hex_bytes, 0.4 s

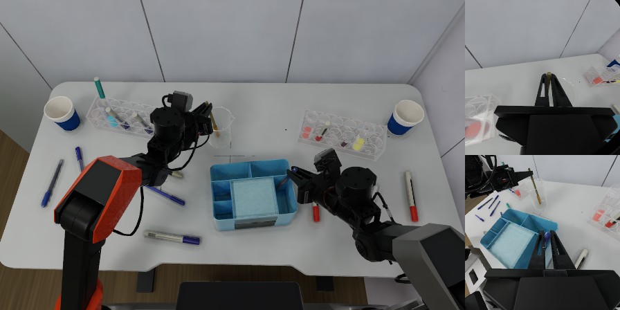R 136 725 321, -62 37 69, 79 23 57, 10. L -73 727 510, 45 20 87, 89 -21 -41, 7. Camera 853, -1 89 45, 100 1 0

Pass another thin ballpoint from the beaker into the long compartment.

80D7FA7FE80180B7FAC6CA10876790800800800FFF
